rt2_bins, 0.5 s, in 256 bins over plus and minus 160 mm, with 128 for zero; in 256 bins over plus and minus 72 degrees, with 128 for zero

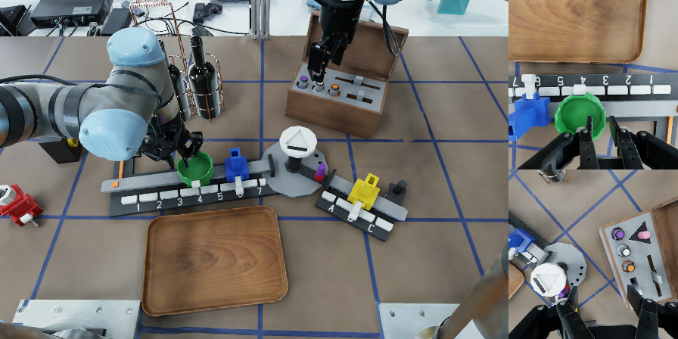R 570 -148 229, -1 -1 -100, 78 -63 0, 72. L 408 190 99, 1 0 -100, -16 99 0, 29. Camera 4 6 702, 54 1 -84, 1 -100 -1

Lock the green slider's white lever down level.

0 128 128 128 128 128 128 45 108 107 115 128 129 128 254
